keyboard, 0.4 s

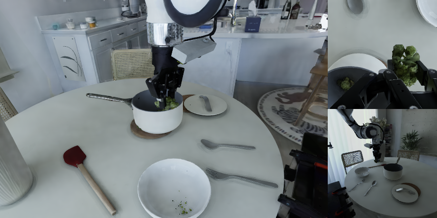R 2 258 490, 0 100 2, -64 1 -77, 32. Camera 450, -2 50 87, 100 3 0

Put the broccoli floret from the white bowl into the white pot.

> a3 f3 w47 e6 x19
